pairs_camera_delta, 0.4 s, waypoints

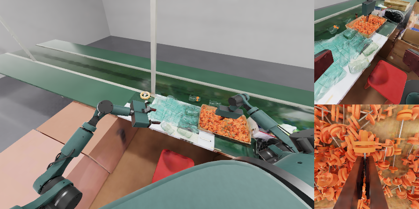R 519 118 864, 1 57 82, 96 22 -16, 2. L -7 67 619, 84 19 51, 25 71 -66, 86. Base. Head -21 47. Camera 769, 3 -69 -73

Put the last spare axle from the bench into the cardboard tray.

R: position x=+57 y=-33 z=+10 rotation rx=+1.4 ry=-0.2 rz=-1.3 grip=-2 | L: position x=+0 y=+0 z=+0 rotation rx=+0.0 ry=-0.1 rz=+0.0 | base forward=+0 left=+0 turn_left=+0.0 | head pan=+0.1 tilt=-0.1
